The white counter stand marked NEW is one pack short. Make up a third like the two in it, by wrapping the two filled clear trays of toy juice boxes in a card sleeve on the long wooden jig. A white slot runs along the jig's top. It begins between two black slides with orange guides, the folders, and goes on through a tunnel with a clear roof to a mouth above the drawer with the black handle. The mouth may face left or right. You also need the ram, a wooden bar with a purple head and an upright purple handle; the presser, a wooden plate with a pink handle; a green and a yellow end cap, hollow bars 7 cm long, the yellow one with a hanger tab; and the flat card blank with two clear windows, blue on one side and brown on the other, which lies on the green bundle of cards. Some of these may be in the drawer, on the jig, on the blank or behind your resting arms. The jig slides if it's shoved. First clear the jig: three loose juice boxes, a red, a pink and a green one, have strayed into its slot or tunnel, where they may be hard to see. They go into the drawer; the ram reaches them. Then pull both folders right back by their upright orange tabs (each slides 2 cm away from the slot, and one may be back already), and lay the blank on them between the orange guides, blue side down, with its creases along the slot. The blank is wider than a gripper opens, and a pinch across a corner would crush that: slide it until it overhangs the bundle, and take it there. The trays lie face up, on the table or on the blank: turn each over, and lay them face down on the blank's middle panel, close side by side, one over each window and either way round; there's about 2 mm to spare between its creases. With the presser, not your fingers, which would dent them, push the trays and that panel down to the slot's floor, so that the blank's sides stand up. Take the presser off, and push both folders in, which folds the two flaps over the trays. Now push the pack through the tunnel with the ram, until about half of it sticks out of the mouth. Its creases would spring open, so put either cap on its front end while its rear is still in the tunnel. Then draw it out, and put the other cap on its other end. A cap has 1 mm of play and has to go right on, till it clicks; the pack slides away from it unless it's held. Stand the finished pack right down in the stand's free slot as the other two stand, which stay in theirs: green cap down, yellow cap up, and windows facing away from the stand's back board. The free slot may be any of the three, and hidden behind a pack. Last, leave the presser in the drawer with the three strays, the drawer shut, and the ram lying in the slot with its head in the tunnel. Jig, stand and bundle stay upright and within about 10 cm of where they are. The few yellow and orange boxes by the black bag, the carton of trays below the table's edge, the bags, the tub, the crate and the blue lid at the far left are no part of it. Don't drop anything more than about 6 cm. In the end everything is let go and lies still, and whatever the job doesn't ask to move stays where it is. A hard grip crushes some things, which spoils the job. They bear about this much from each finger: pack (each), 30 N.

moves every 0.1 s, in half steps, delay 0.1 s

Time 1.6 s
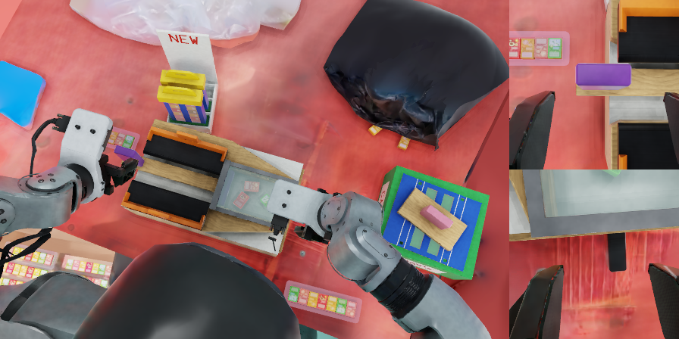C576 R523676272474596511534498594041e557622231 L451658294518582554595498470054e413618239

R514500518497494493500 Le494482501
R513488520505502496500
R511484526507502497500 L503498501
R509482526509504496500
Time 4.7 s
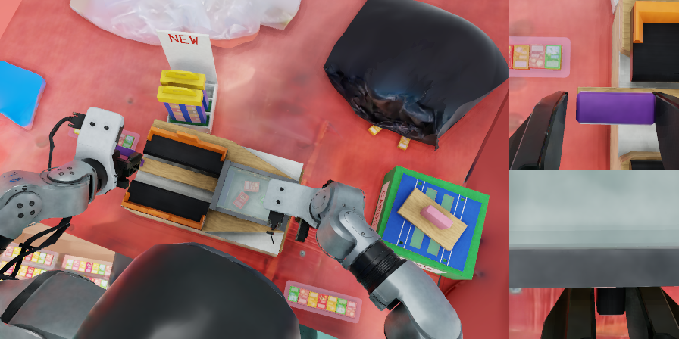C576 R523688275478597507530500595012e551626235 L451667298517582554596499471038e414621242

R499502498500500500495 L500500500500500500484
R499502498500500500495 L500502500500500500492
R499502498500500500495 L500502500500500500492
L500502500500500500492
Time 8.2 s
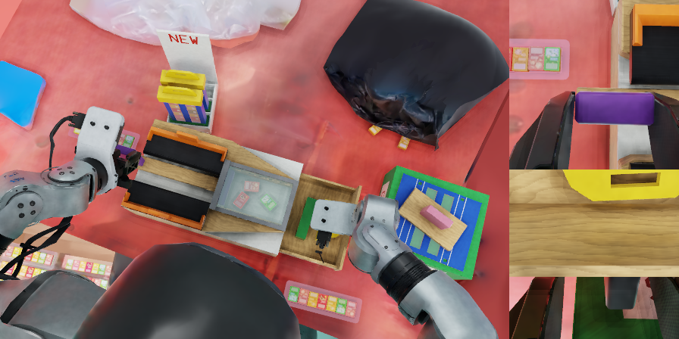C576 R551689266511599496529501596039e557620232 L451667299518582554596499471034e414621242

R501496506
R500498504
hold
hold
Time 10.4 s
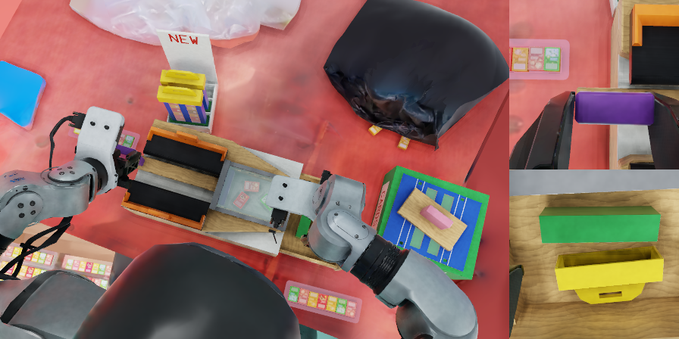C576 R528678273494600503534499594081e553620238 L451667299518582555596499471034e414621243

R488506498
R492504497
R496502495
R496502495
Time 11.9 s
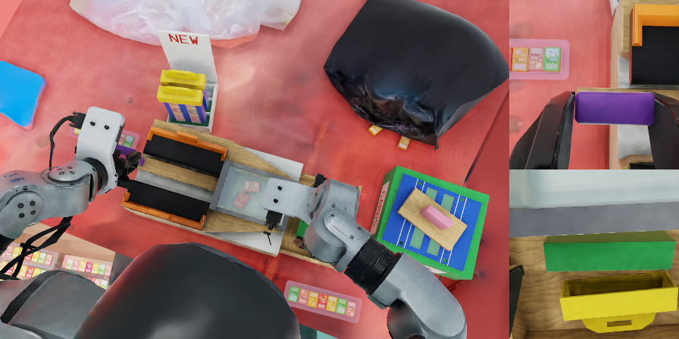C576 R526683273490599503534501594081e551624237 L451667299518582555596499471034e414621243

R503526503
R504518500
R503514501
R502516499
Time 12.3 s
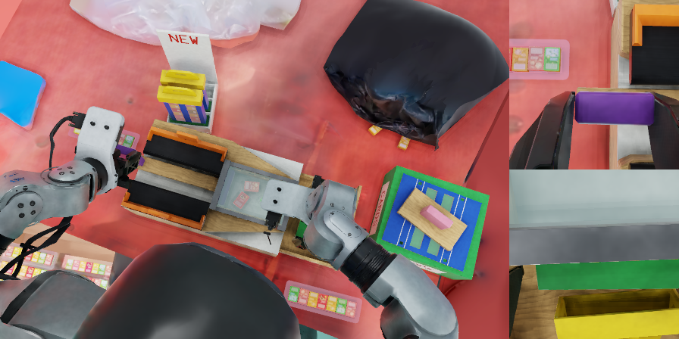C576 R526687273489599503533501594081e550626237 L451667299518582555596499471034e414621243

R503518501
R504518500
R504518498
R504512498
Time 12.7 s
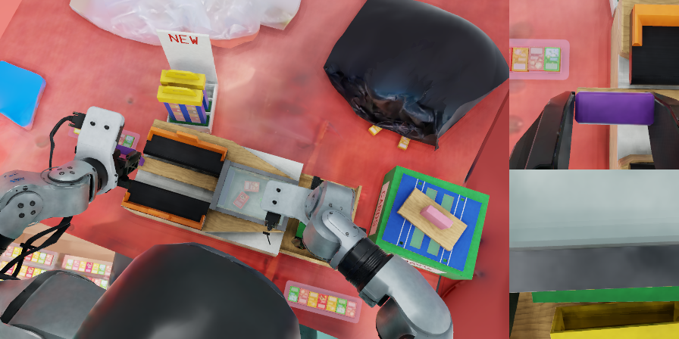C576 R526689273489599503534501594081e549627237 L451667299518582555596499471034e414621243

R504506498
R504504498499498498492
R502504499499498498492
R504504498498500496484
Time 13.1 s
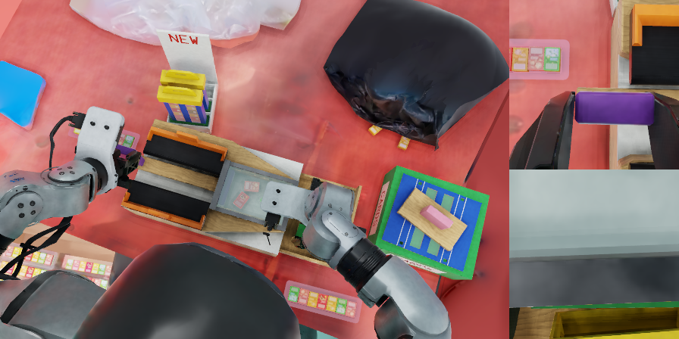C576 R526690273489599503533501594076e548627237 L451667299518582555596499471034e414621243

R504502498498500496484
R504502498499500498484
R504502498499500498492
R502502499499500498492
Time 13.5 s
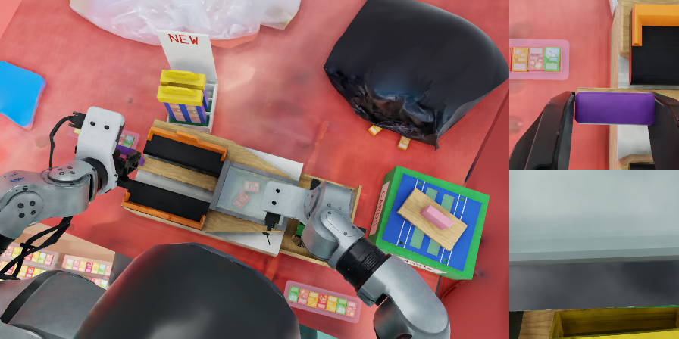C576 R526690273490599503533501594074e548627237 L452667299518582554596499471034e414621243

R504502498499500498492
hold
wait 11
R502480499
R502460499
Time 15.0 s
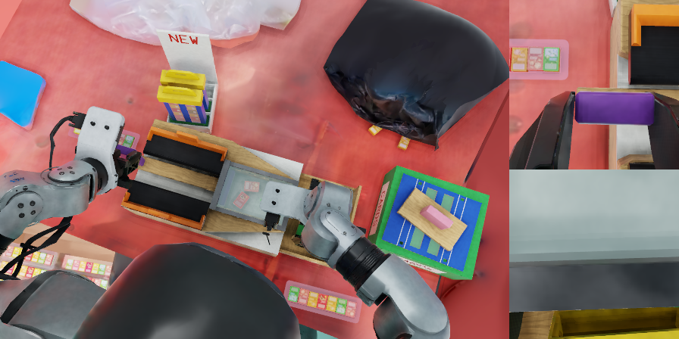C576 R526690273490600502533501594074e549626237 L452667299518582554596498471034e414621243

R492426501503486501490
R485404505503472503490
R473412507503444501490
R462432503500424500490
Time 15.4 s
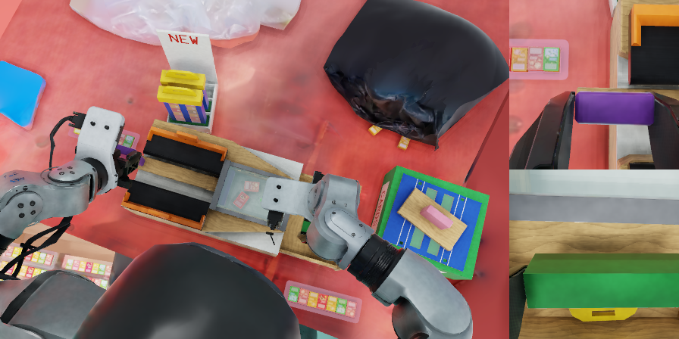C576 R526678275492600504522498597074e552620239 L452667299518582554596498471034e414621243

R458444503500410500490
R461446506504408498490
R460456509504404500490
R465466509504406498490
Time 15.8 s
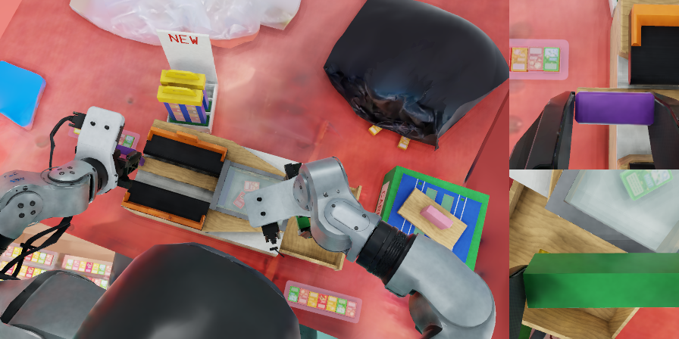C576 R520668276492600500471497596074e553611243 L452667299518582554596498471034e414621243

R467480510504406498490e482466523
R465490511504406498490e473470527
R465498509502408499490
R466500508500408500490
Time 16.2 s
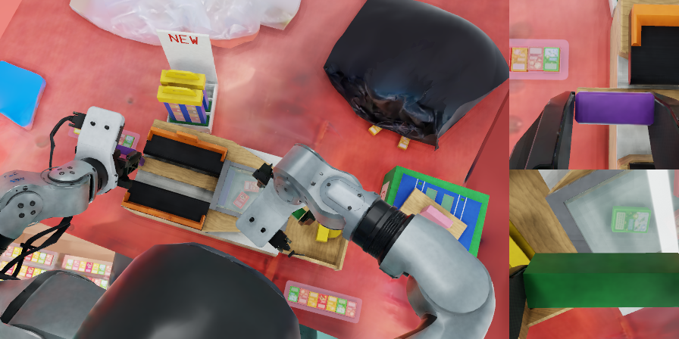C576 R514665277494600498423497564074e549606247 L452667299518582554596498471034e414621243

R471496513504408498490
R472494512504408498490
R474496511504410498490
R475496513504410498490
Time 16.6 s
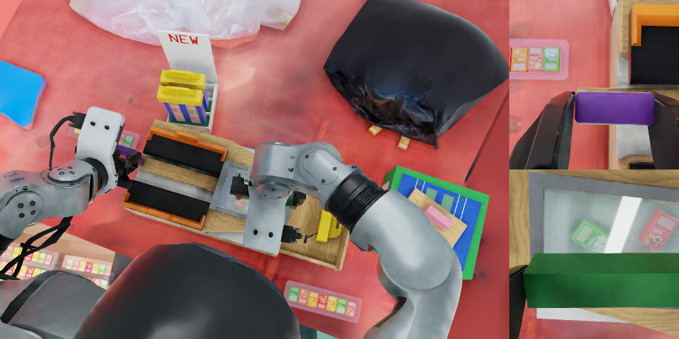C576 R507665279496600497401496511074e540604252 L452667299518582554596498471034e414621243

R480496513504412498490
R481496512503412497490
R484496513504412494490
R486496517506412493490
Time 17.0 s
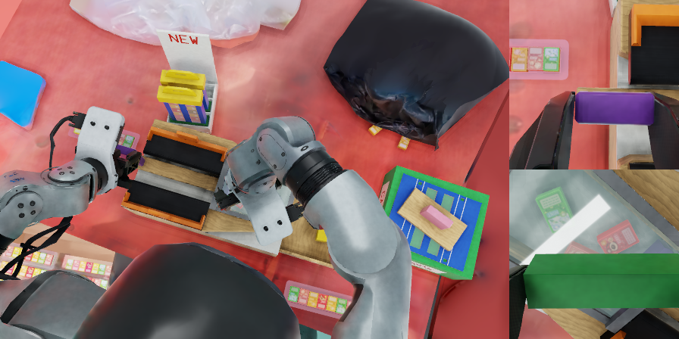C576 R500666280496600497414495449074e527603256 L452667299518582554596498471034e414621243

R499512518506444493490
R507532512504476494490
R505532507
R505520507
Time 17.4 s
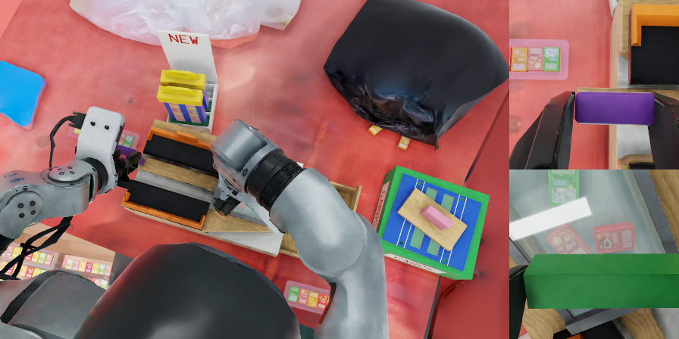C576 R499669281499600498429498430074e522602256 L452667299518582554596498471034e414621243

R503508507
R502506504
R502502504
hold
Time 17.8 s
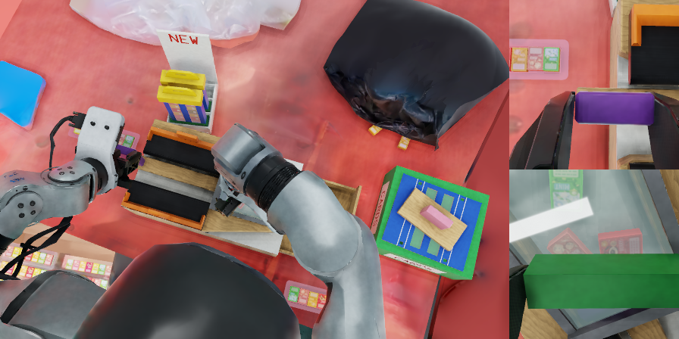C576 R499671282500600498429499430074e521603256 L452667299518582554596498471034e414621243

R502498504501500502514
R500498504501500502509
R501498502500500500506
R501498502
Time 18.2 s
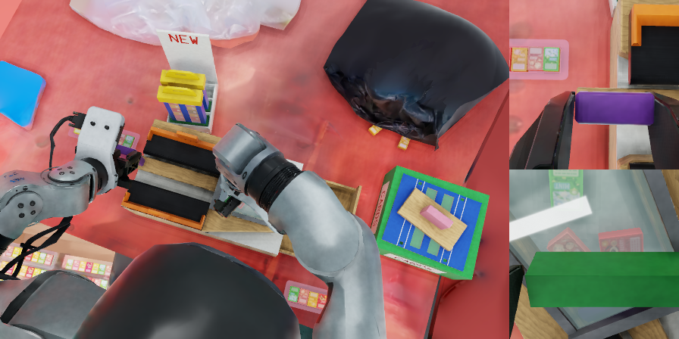C576 R499671282499600498429498430080e521603256 L452667299518582554596498471034e414621243

hold
hold
hold
hold
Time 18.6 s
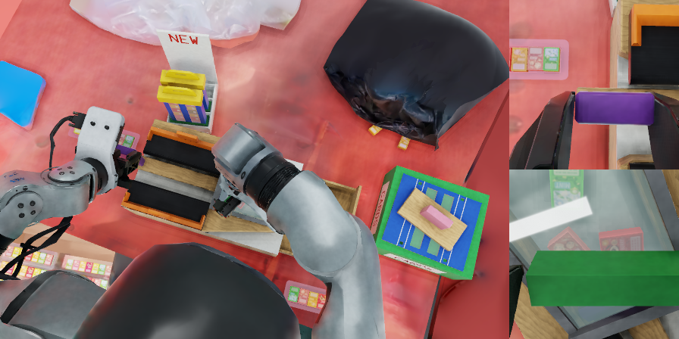C576 R499671282499600498429498430081e521602256 L452667299518582554596498471034e414621243

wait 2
R500480500
R500460500
R508454492497528503500
R520460485496556506500
R526476480494578507500
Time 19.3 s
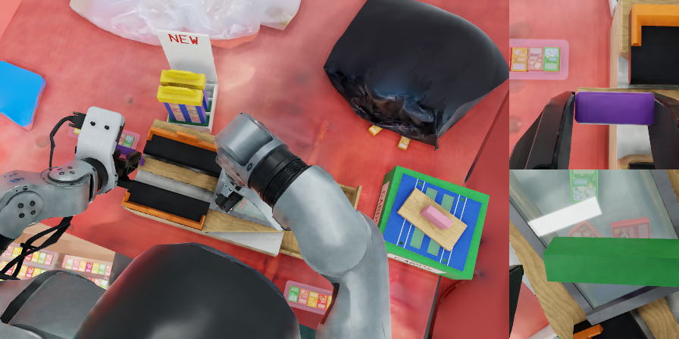C576 R502666283502600500423501437081e524601256 L452667299518582554596498471034e414621243

R526486480493584509500
R520494480494586511500
R524498479493586509500
R523500477492588508500e566504471
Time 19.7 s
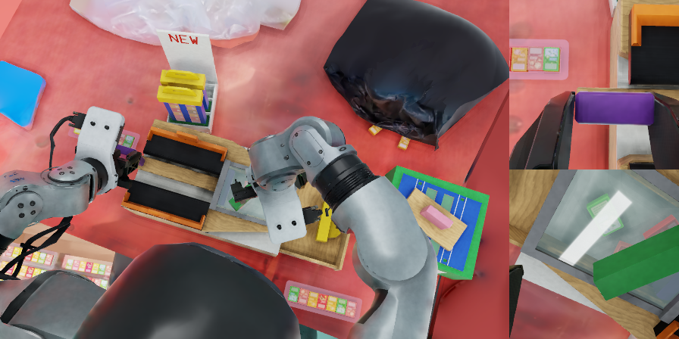C576 R510664281499600499401499483081e537604253 L452667299518582554596498471034e414621243

R524500481494588507500
R526502480494588507500 L509498496
R527504482494588507500 L517498495
R529500485496590506500 L533496490500500500490
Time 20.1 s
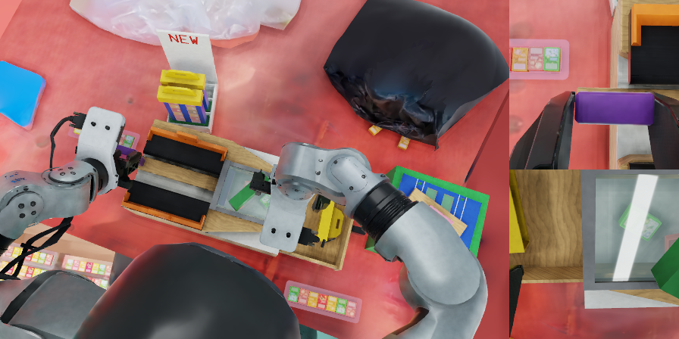C576 R517665278497600498407498536081e549605247 L452667298517582555596499471034e415622243

R528496488499590507500 L543496488501502502490
R530500489499590507500 L543498488
R532504488498590505500 L537500486e513524516
R533520490498590505500 L533500486
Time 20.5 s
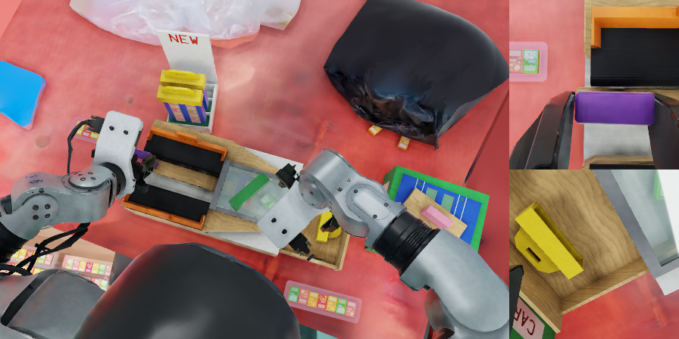C576 R524666276495600499439498579081e555607242 L458667297517582555595501470034e416624246

R535534491498590505500e513522479 L533502486
R537546490499590507500e508530479 L534500487
R543552488498592505500 L535502485
R536546489497578503500 L535502485
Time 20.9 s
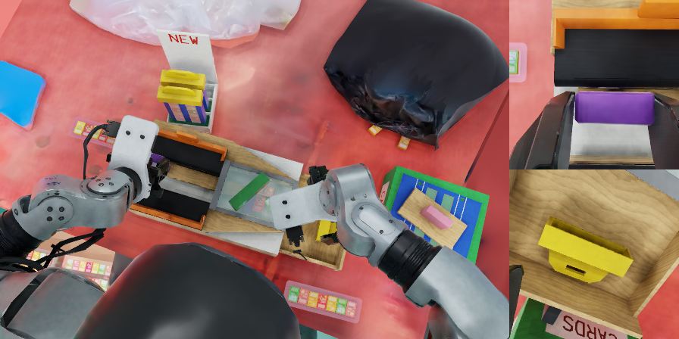C576 R531673273493600500489499599081e557611238 L464666295516582555595501470034e419628248

R530532498501564502500 L535502485
R513514501501536502500 L533502486
R503504501502516504500 L533502486
R496498502 L533500486
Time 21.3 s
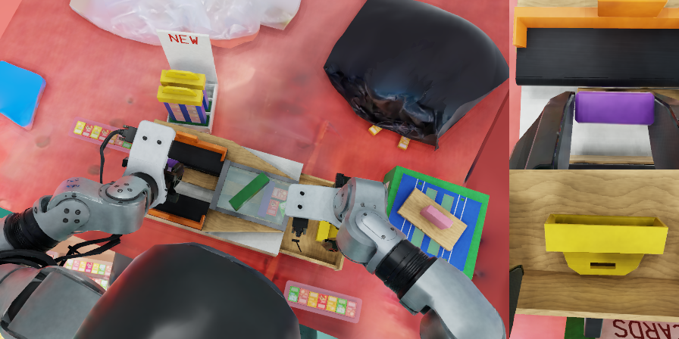C576 R536679272494600501522500597081e557616236 L470667293516582555596501471034e423633251

R494498501 L533500486
R496498500 L535500485
R496498500 L535502485
R496498500 L529500487e516506521
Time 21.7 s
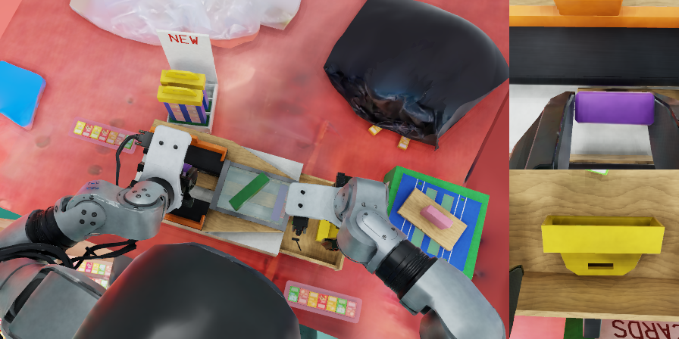C576 R536679272493600502523500597081e557616235 L476667291517582555596500470034e426636254

L523500492e510498522
L514498496
L507500497
hold
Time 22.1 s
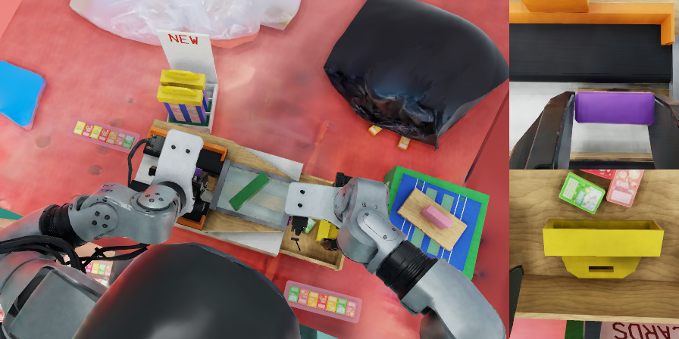C576 R535679272492600502523500597081e557616235 L479667290517582554596500470034e428637256

hold
hold
R500512500 L479498507
R500524500500502500500 L456498515
R501536502 L433496522
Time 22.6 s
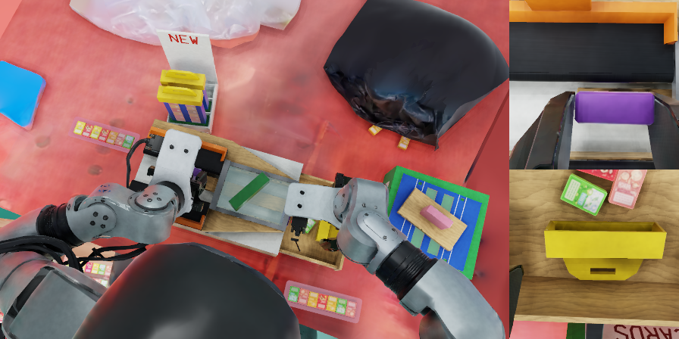C576 R535680272491600502523500597081e557617235 L477667291517582554595500470034e426635255

R498540501 L427494527
R501540502 L428494529
R503532503 L427494532
R503524503 L423494533
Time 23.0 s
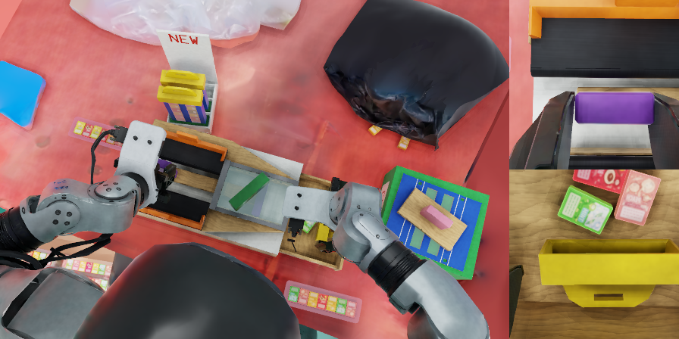C576 R534686272490600502525501597081e555620235 L465667294518582554595499470034e417625249

R503520501 L421492534
R502516499 L419492535
R502514499 L416492537
R500512500 L416492537
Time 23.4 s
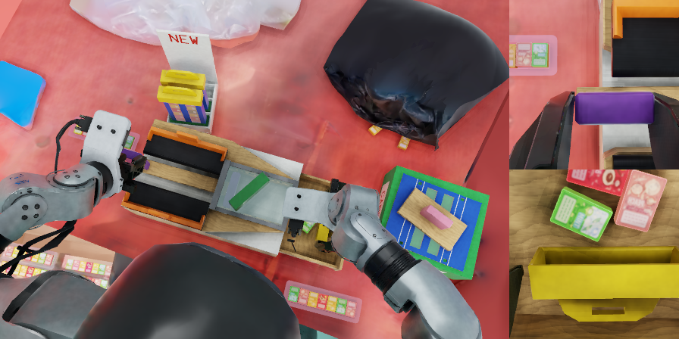C576 R535689272491600502525500597081e554622235 L452667297519583553595498469034e413618244

R500508500 L415492535505496502490
R502506499 L415492535504496500490
R502504499 L417492534
R502504499498500496492 L415490535
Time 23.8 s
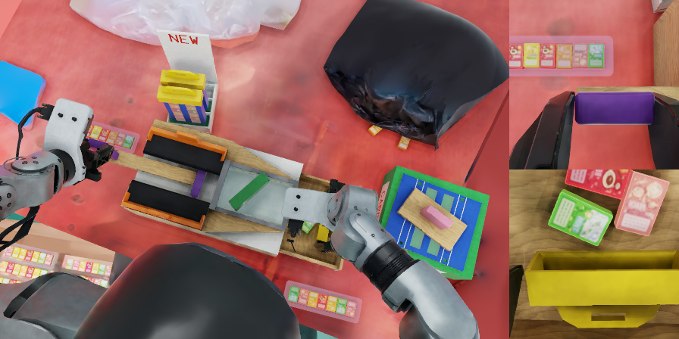C576 R535690272491600502525500597081e554623235 L437668302518583553595498470034e412614241

R500504500498500496492 L412490534505498502490
R502502499498500496484 L415490535506498504490
R503500501501500497484 L420490532505498502490
R502500499499498498484 L426490530505498502490
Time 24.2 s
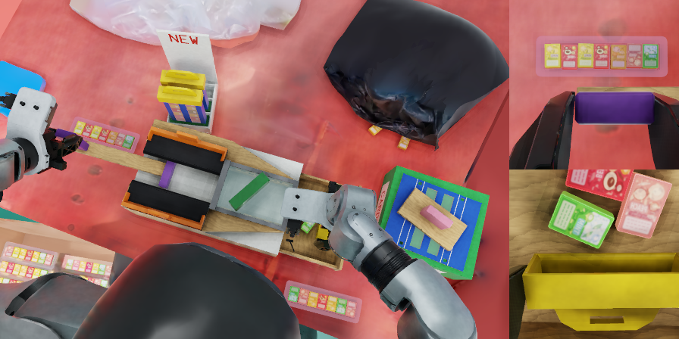C576 R534690272491600502525501597074e553623236 L425668306518583553595499470034e412612241

R502500499500498500492 L434490524
R502500499500500500492 L446492521
R500500500500500500492 L460492518
R502500499 L467492514
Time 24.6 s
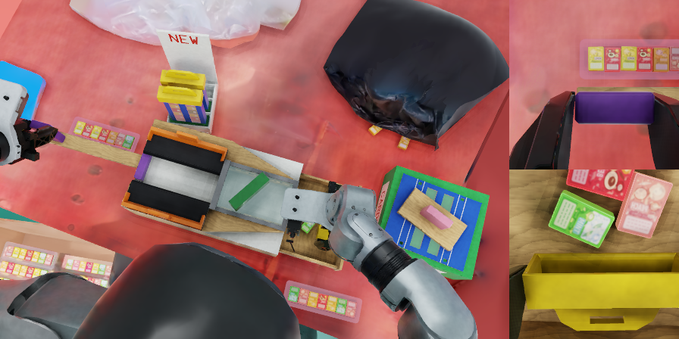C576 R534690272492600502524500597074e553623236 L415667309517582554595499470034e412611244

L471492513
L475492513
L477492512
L481492511
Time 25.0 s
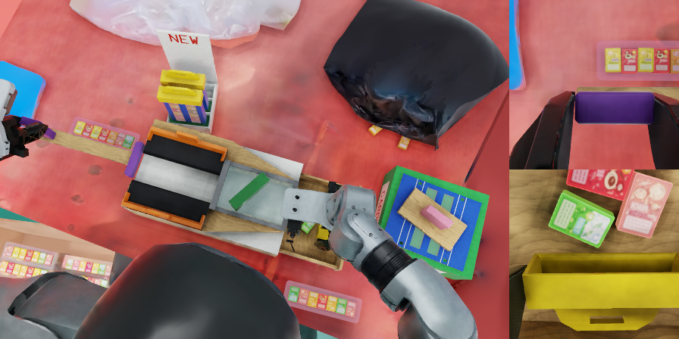C576 R534690272492600502524500597074e553623236 L411667311517582554595499470034e412610245

L482492510
L482492510
L483492512
L485492511
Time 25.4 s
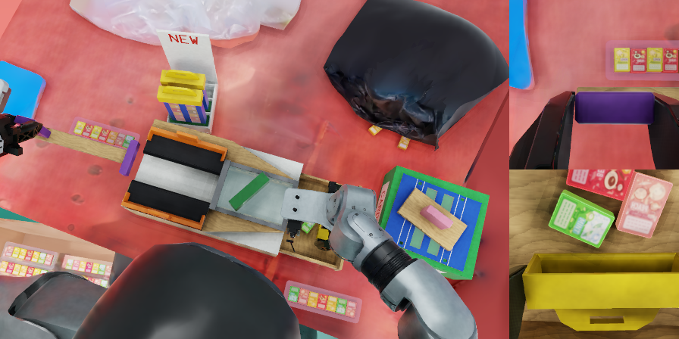C576 R534690272492600502524501597074e553623236 L409667311518582554595499470034e412610246

L490494507
L493494505
L496492506
L494492507
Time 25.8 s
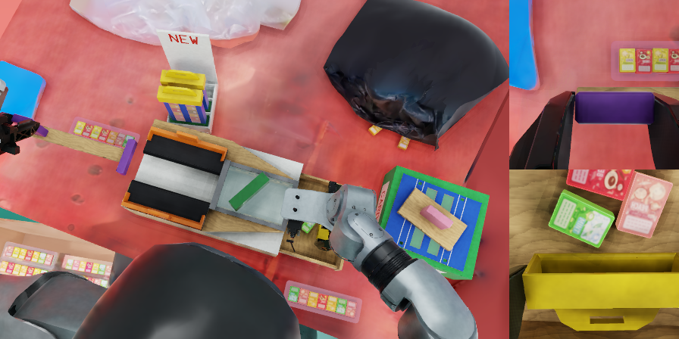C576 R534690272492600501524501597074e553623236 L408667312517582554595499470034e412610247

L494492507
L496492506
L500494504
L499496503
hold
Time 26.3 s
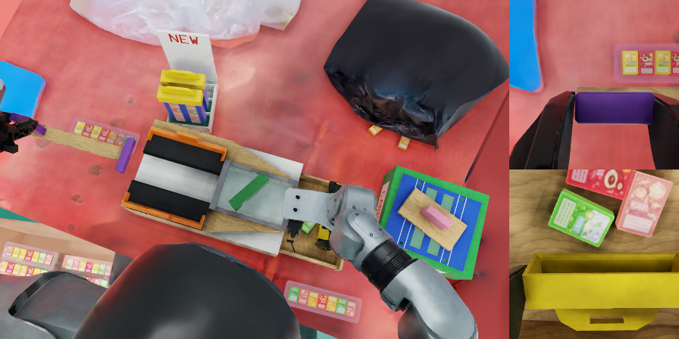C576 R535690272492600501524501597074e553623236 L408666312517582555596500471034e412610247

hold
hold
R493498503 L495506489500502500490
R486494504 L490514476500504500490
R479496507 L484534463500508500490
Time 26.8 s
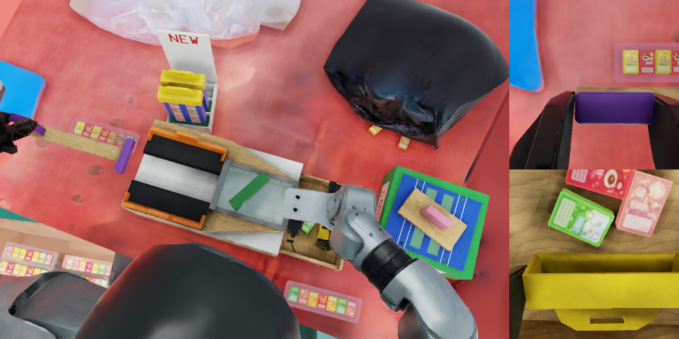C576 R535690272492600501525501597074e553623236 L406667311517582555595500470034e412611246

R472496510 L482550458501510502490
R477496508 L486570467499508503490
R491496504 L491578475
R496476502 L495572483
